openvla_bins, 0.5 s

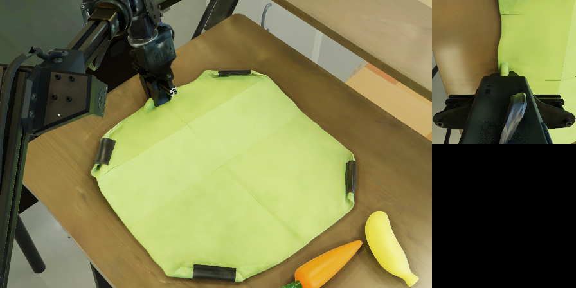R -81 -70 813, 15 72 67, 61 47 -64, 9. Camera 615, 0 -61 -79

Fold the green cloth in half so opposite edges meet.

128 118 115 129 128 128 0
